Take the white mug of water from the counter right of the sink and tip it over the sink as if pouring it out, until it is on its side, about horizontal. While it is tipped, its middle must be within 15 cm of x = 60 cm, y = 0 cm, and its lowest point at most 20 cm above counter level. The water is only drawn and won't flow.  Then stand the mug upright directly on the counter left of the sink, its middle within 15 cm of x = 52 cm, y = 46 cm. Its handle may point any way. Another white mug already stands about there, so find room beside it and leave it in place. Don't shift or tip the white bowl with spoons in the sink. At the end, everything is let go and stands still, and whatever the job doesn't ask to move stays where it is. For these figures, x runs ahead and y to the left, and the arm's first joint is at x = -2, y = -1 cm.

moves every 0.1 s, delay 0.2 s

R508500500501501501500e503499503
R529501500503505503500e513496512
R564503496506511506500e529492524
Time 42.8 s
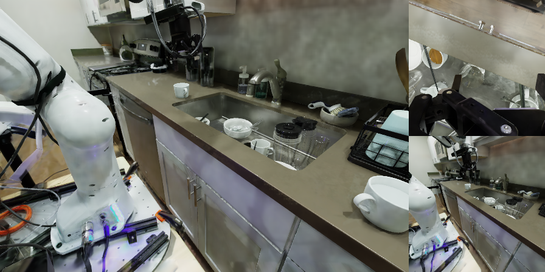C529 R483530426511598482416518550087e409459340

R605507486510517509500e549490538
R644513466512523510500e570491547
R615512472509518508500e560494540
R631520449508521507500e573499540
R643527420507525504500e584507535
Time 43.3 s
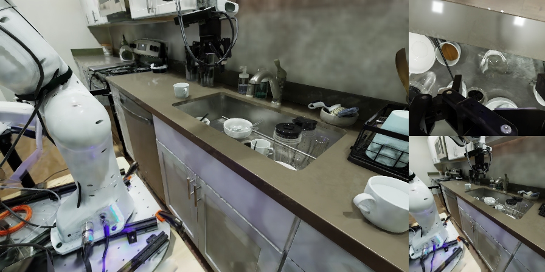C529 R511532418503600491426508566087e418457346

R612520435505520502500e567507526
R622528398503523500500e576514521
R581519432501515499500e554512515
R590524397499518497500e563519510
R590528367497521496500e568525503
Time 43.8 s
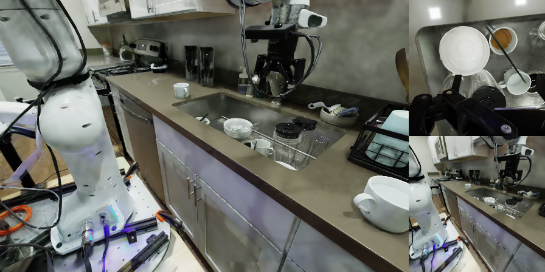C529 R555543387498600498448501586087e442458355

R570521392497516497500e555521501
R561523381495516497500e556525497
R548519395494513497500e550525496
R538513417495510497500e540521496
R526507449497505499500e528516498
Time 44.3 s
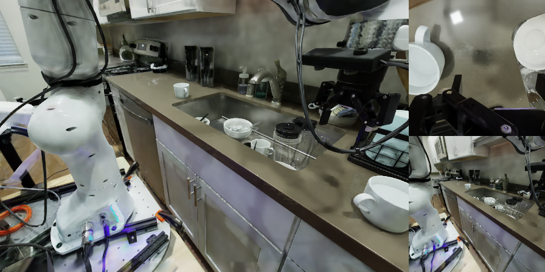C529 R581553338502600493472507596087e461464355

R518502479
R513498497
R509497503
R506497502
R505497502
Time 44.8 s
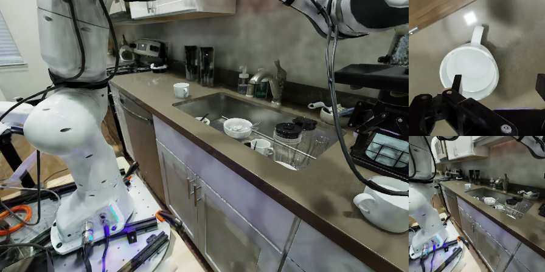C529 R586556324502599489477511597087e468468354

R503498501
hold
hold
hold
hold
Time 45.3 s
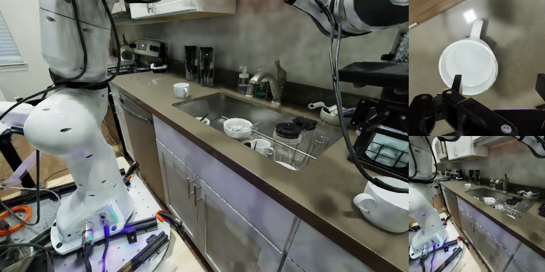C529 R588555325503599490477510597087e469469354

hold
hold
hold
hold
hold
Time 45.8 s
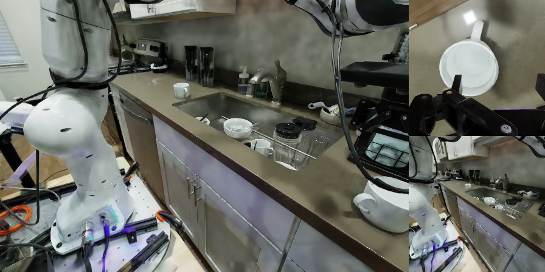C529 R587555325502599490477510597087e469469354

R500501501500500500460
R500502501500500500460
R502517501500500500460
R504531501500500500462
R505541500500500499472
R506546498499500498483
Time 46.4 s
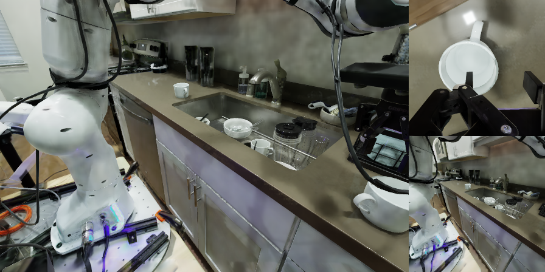C529 R587556325501600490477510597058e470470354

R504540497499500498493
R502533497
R501520498500500497464
R501510498501500497464
R500504499501500497468
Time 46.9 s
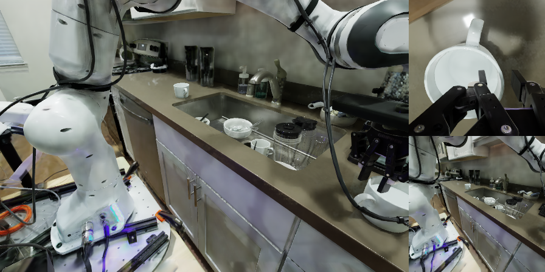C529 R588570325500599489477511597033e475473355

R500502499501500497478
R500502499501499497488
R498502499501500498492
R498502499501500498492
R498502500501500498492
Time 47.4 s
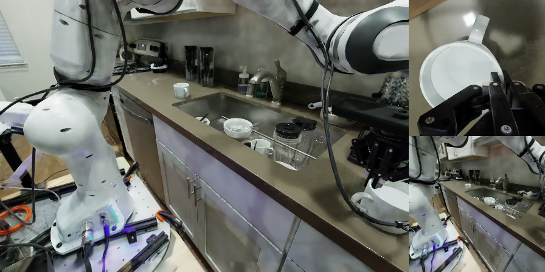C529 R589571324501599489477511597008e475473355

R498502500
R497502501
R498502501
R498502501
R498493501
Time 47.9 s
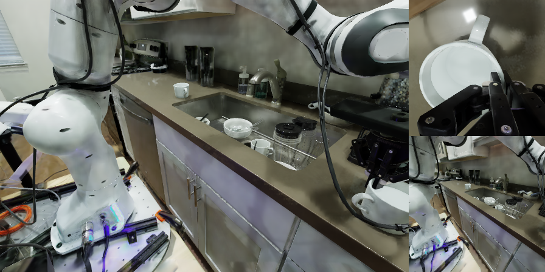C529 R589571324503599490477510597008e474472355

R498485501
R497469502
R497453504
R498453504
R501458502
R502468501
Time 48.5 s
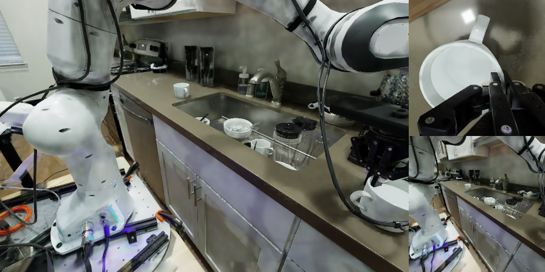C529 R588568324503600491477509597008e473472354

R503477500
R504481499497499501492
R504482499497499501492
R505483499497500501492
R504487500
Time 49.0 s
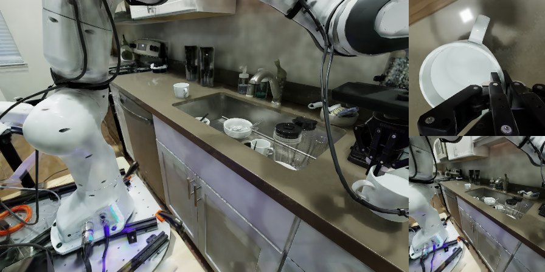C529 R587563325503600492477508597008e471470354

R503493500
R501499499
R500503498
R500504498
R500504498
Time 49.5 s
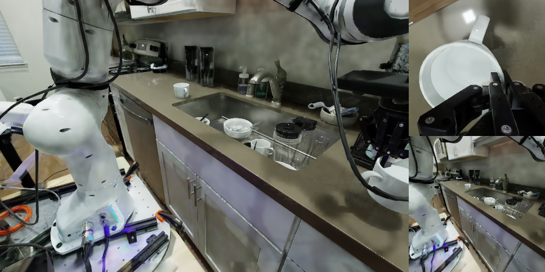C529 R588558325502600490476510597008e471470354

R501503499
R501502499
hold
hold
hold
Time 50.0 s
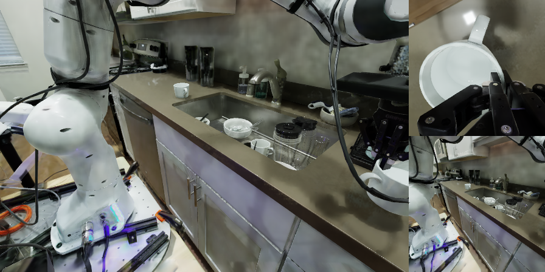C529 R588559325502599490477510597008e471470354

hold
R497498508
R493496516500499499492
R486493528
R478490537500497499492
R471488543501497499492
R466487545502496499492
R463488545502496499492
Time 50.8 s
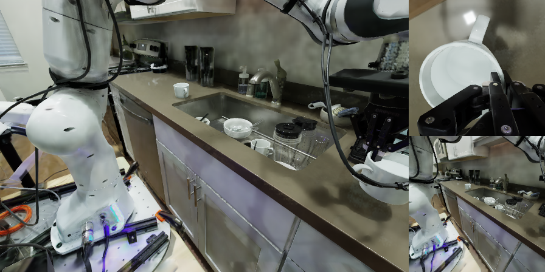C529 R587558334502599488475512596008e468469356

R462489544502496499492
R462491545502496500492
R462492545502496499492
R463494545502496499492
R463494545502495499492
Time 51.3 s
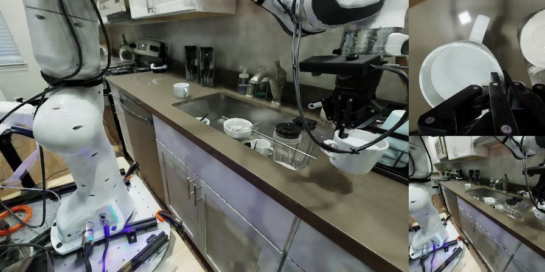C529 R579554348502599489472512595008e460464357

R463495545501495499492
R464496544501495499492
R464496544501495499492
R465497544501495499492
R465498543501495499492
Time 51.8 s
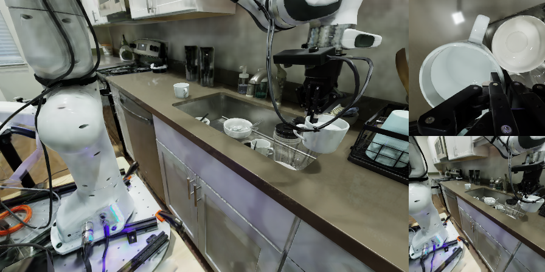C529 R570553365503599489467511594008e452461357

R465498543501495499492
R465498543501495499492
R465498542501495499492
R466498542501495499492
R466499541501495499492
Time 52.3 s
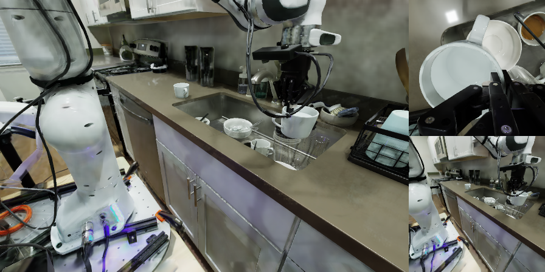C529 R561552382503599490462511592008e446459357

R466499541501495499492
R466499541500495499492
R466498540500495499492
R466498540500496499492
R466498539500496499492
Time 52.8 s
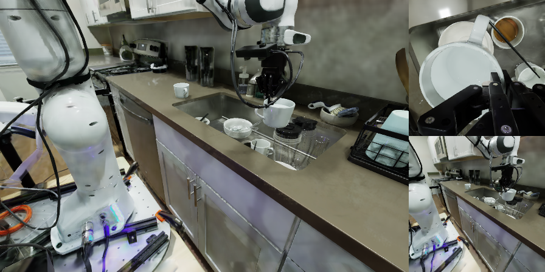C529 R552552399504599490457510590008e443458358

R465498538500496499492
R465498537501497500492
R465498537
R465497537
R464495537506499504492
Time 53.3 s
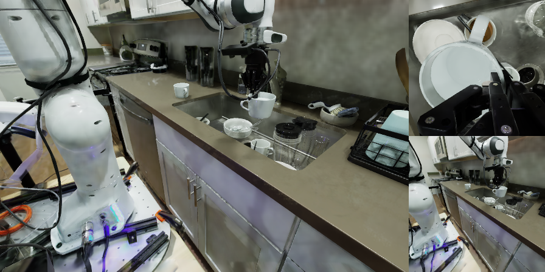C529 R544552416505599491454510588008e441458360

R463493537512499507492
R466491531518499511492
R470488526522499512492
R474487520525498513492
R476487515526498513492
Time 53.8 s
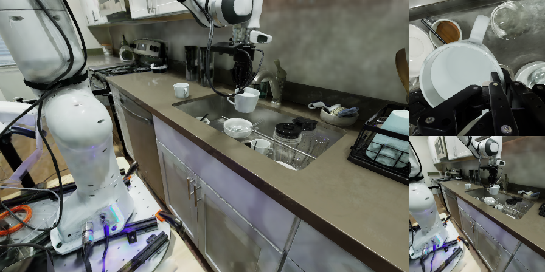C529 R534552431499600502454498589008e440458361

R479488511527498513492
R479489509527498513492
R481490506527498514492
R482490504527498514492
R484490502527499514492
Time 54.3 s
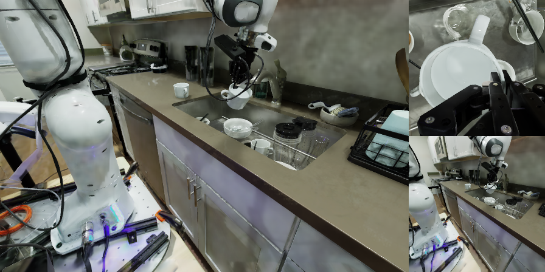C529 R529548438482593533457463582008e439458358

R487490502527499513492
R490492501527499513492
R493493500528500514492
R496495499528500514492
R498495498528500514492
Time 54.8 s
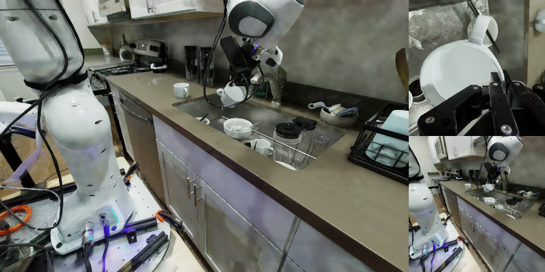C529 R525545439467574559466432565008e442458357

R500496497528500514492
R501496497528501514492
R504496496528501514492
R505495495528502514492
R506495497521502510492
